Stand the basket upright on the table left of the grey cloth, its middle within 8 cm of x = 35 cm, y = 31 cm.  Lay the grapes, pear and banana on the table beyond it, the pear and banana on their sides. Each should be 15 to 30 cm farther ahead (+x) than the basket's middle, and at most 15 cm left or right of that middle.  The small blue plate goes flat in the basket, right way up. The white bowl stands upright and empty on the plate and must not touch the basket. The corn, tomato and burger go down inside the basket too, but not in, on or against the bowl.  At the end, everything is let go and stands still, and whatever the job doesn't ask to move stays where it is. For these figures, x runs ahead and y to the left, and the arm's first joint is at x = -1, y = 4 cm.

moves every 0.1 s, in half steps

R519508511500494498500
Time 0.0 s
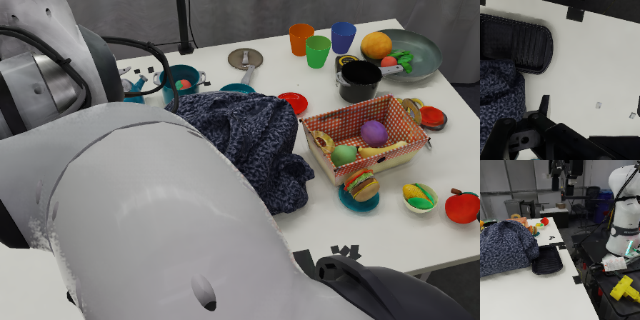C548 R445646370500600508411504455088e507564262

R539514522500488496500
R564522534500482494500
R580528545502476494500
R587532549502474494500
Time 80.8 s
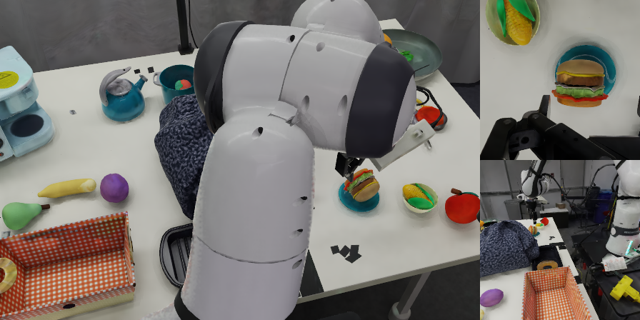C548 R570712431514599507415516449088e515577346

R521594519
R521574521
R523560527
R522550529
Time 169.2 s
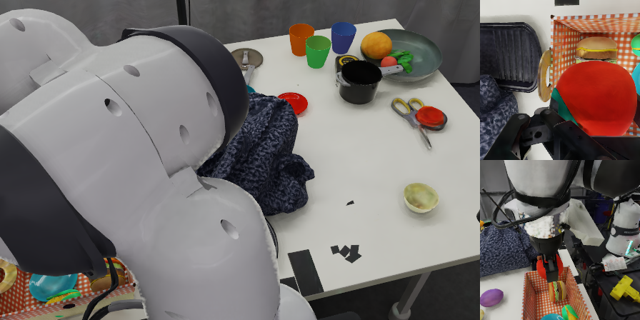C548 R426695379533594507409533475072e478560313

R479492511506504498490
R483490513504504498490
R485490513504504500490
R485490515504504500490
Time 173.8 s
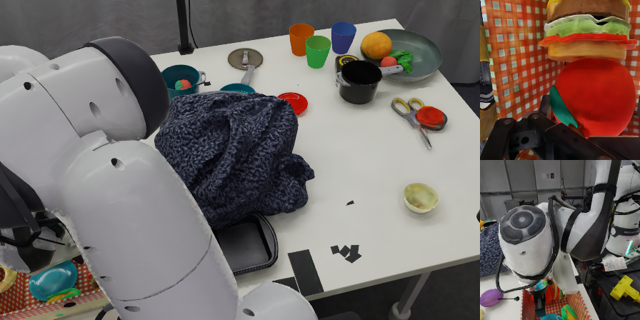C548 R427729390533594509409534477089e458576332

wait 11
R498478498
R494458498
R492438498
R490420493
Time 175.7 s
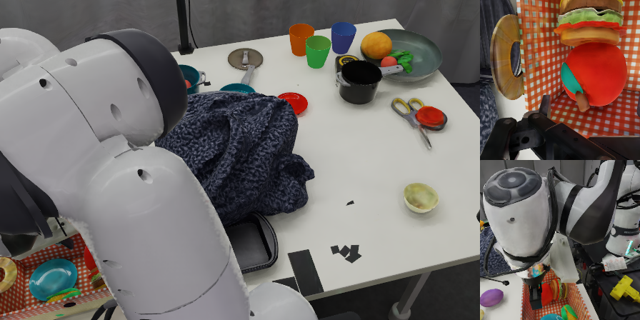C548 R424715391533594511409535477088e464570326

R521410485494496502500
R545418490494492504500
R570432494494486506493
R590444497492482508493
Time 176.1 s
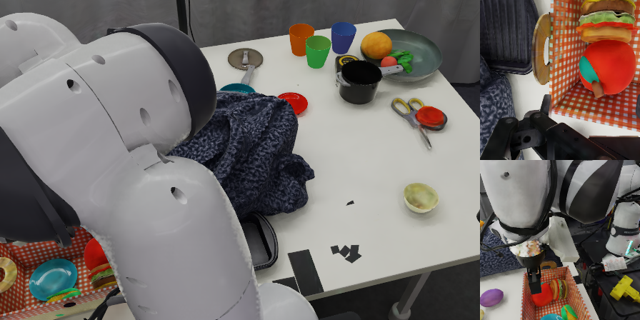C548 R429705392532594511410534472083e472565321

R598452502491480510490
R596458505493478512500
R594462507495478514492
R592464507497476514500
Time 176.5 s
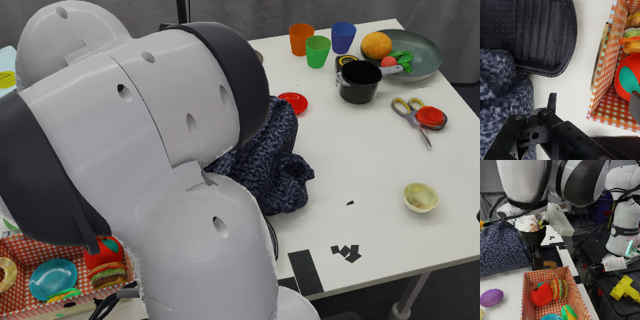C548 R443700394528595510412530462074e481561316

R590464509497476512492
R590464509497474512500
R590464511497474512493
R589464513497474512500
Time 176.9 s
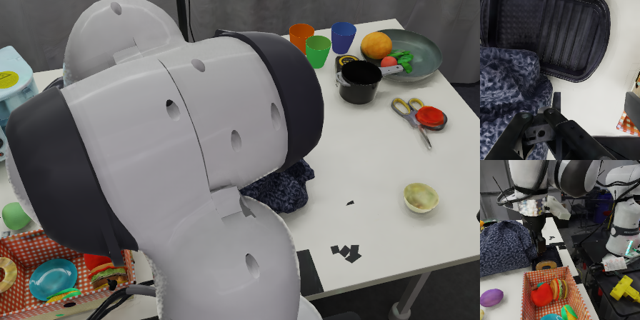C548 R457697396523597510416525451066e490558311

R591466513497474512491
R589468513497474512495
R587468513497474512491
R585470513497474514495
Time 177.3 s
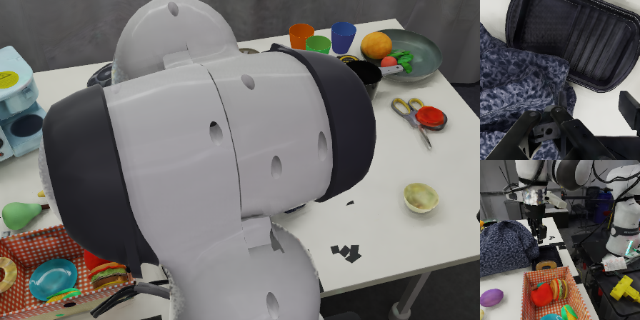C548 R472693399518598510423521440055e497557307

R583472515495472516491
R583472515495470516494
R583476517497476514493
R583480517497480512500
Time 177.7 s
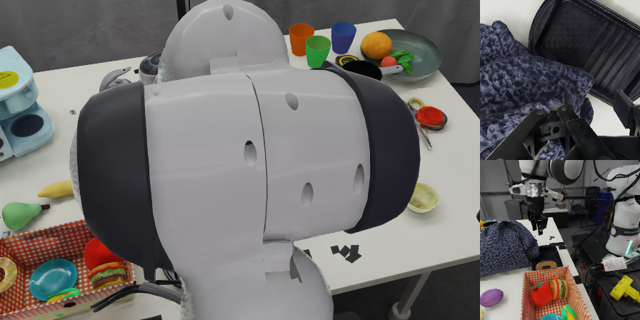C548 R486691401513599509430515430046e502557304

R581490519499484510500
R581498523499486510500
R581504529497482510500
R584508535494476508500
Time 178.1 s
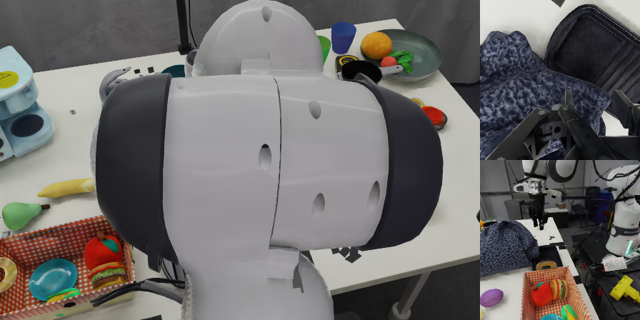C548 R498691403508599507436511424045e504557304

R588512543492474506500
R589512551492474504500
R591514553492474502495
R593516553492476502495
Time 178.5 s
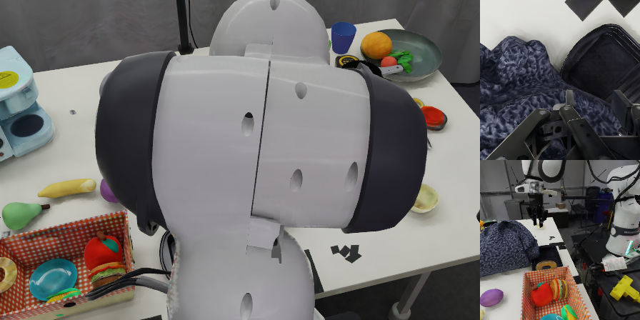C548 R511693407504600504446506416042e503558310

R593516553490476499500
R595516551490476499500
R595514551488476499500
R595514549488476501500
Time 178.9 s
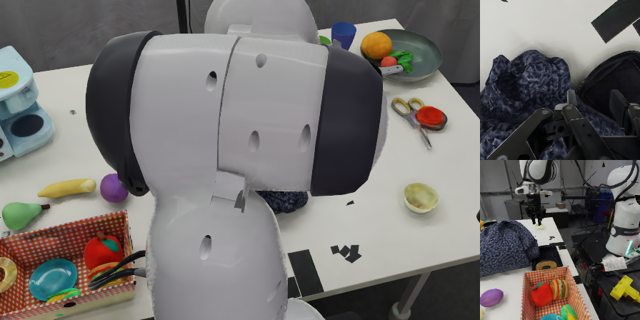C548 R524696412504600500457502410040e499560320

R595514549488478501500
R593514551490478501500
R591516551490476501500
R587518551490476503500
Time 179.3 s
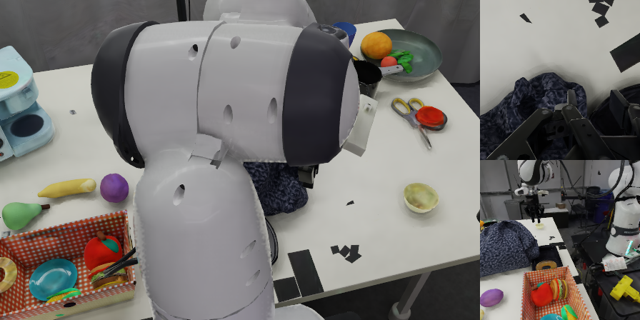C548 R538698416504600496467498406040e497564330

R585518553488476503500
R585518553488476505500
R585520555490476505495
R585520557490476505495
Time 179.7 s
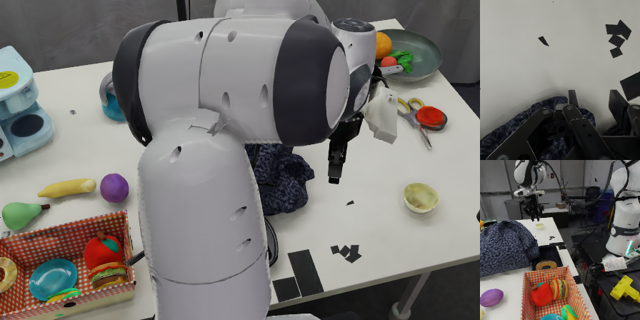C548 R552700421505599491479492403037e498570340

R585522555490476505500
R583522557490476507500
R583522557490476507500
R583522559492478508500
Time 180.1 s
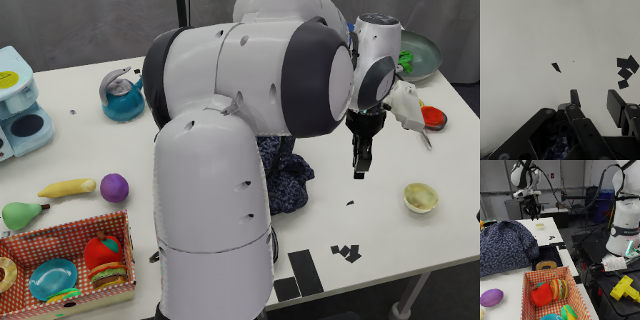C548 R566702425506599486490487401035e502578350

R583522559492478508500
R581524559491476510500
R581524559491476510500
R581524559491476510500
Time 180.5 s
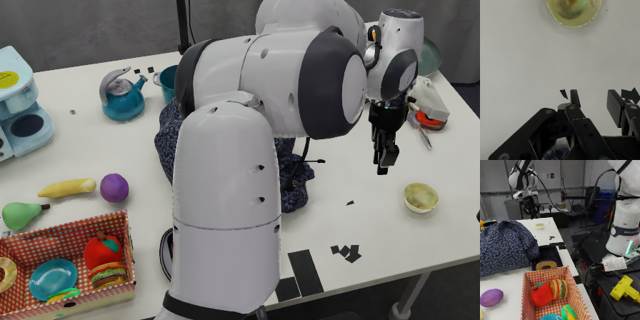C548 R579705430506598482501482402035e508587357

R583524559491476510500
R581524557492476508500
R557520547494482508500
R552518545496484506495
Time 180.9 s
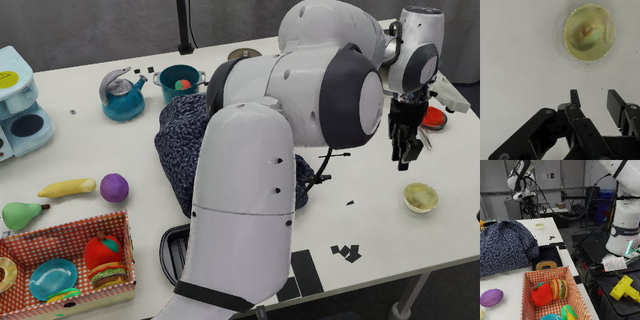C548 R591707435507597479511478403034e516597363

R544516541496484506495
R540512538496486506500
R536510534496488506500
R532510530496488506500
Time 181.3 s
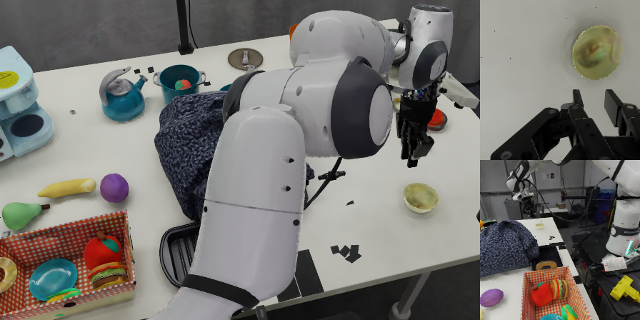C548 R597709438507597477516476404030e520604365

R527510526496490506500
R523508523496490506500
R519508523498490504500
R513506521498492504500
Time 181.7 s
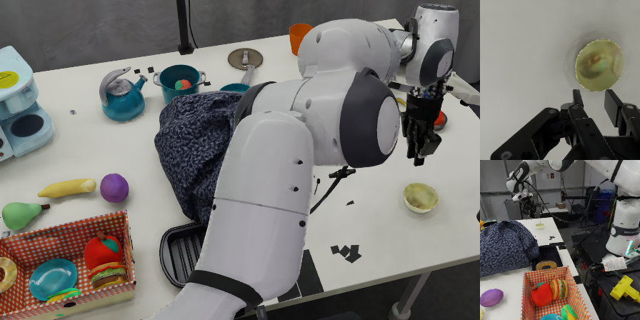C548 R601710440508597476520475405030e524609366

R509506519498492504500
R509504517498494506500
R507504514498494506500
R507504512500494506500
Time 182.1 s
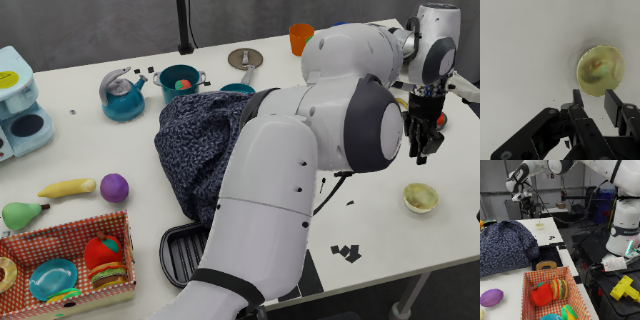C548 R602710441508596475521474406030e526612367

R503504512500496504500
R499504510500496504500
R495502510
R493502510500496504500
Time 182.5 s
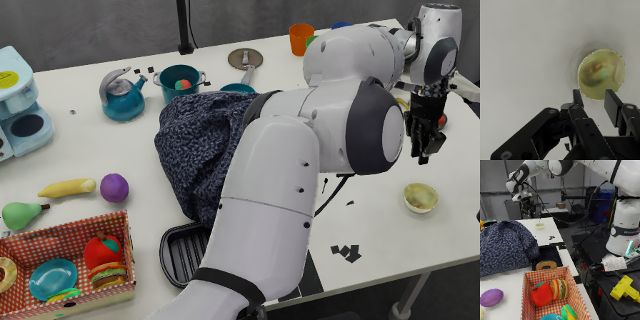C548 R603710441508596475522474406030e526613367

R494502508500496506500
R496502506
R500502504
hold
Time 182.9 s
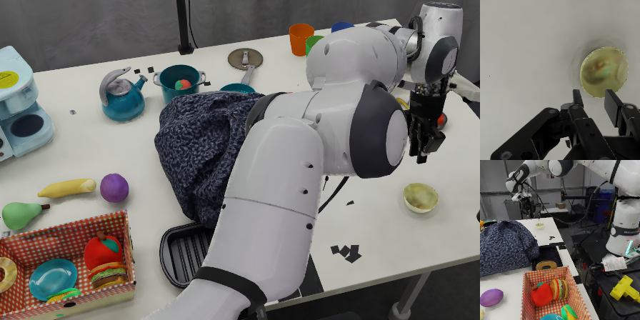C548 R603710442506597475524474406030e528614367

hold
hold
hold
hold
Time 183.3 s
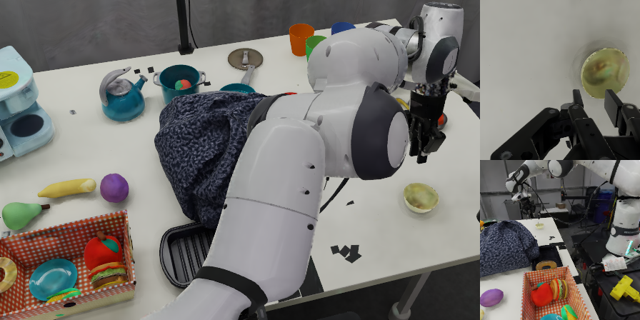C548 R603711442506597475524474406030e528615367

hold
R500516494
R502536492
R503556488
R507570486
R509572486
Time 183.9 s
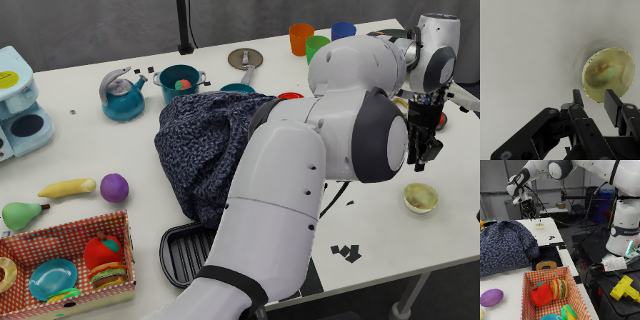C548 R602718440505596473524473407030e529617367

R509564488
R507550490
R506538494
R504530496
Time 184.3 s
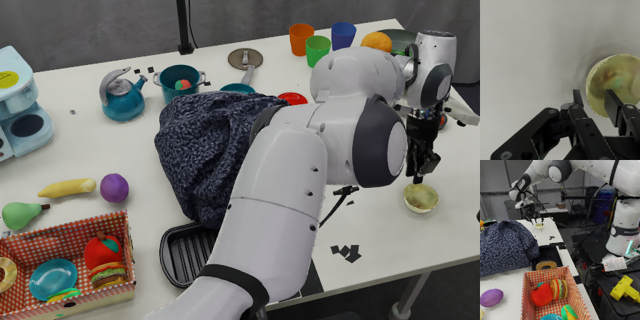C548 R603725438506596473524472407030e529620368

R504526498
R504524498
R504524496
R504524496
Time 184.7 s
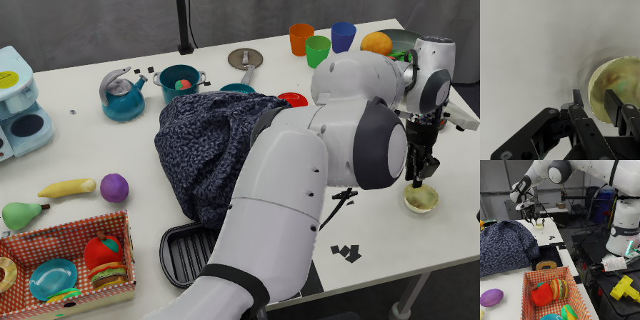C548 R604728438506596473524472407030e530621368

R504524496
R502520498
R502514498
R502510500
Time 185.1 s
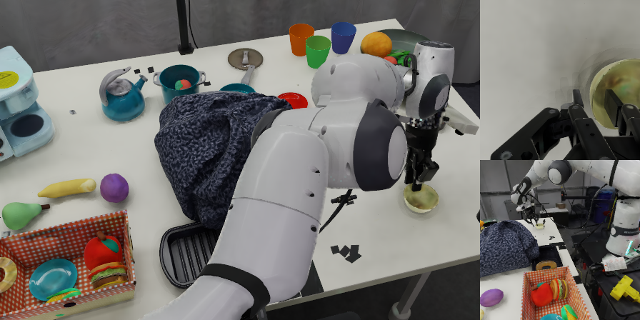C548 R604730437506596473524472407030e530622368

R502506500
R502504502
R502504502
hold
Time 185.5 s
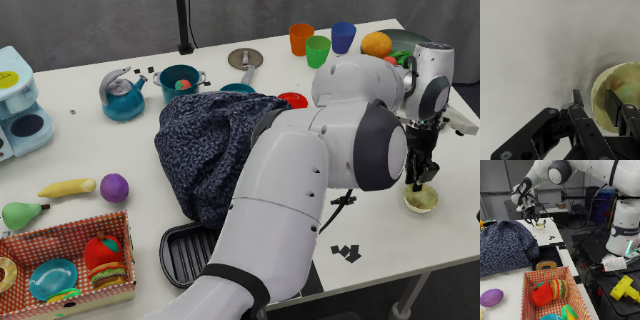C548 R604731438507596474524473407030e530622368

R496500498502502500470
R494496498502502500470
R494494500502502500473
R494492502502502500484
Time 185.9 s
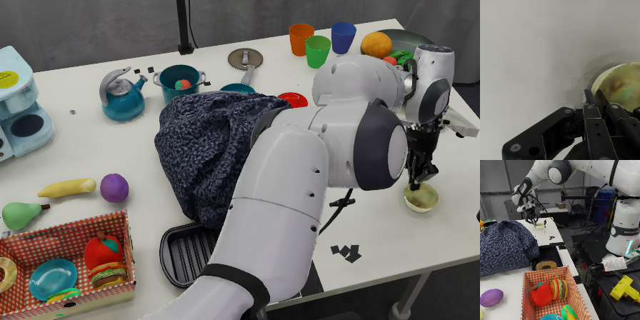C548 R605732437507597475524474406006e530622368

R494494502500502502493
R494498502500500500495
R496502500
hold
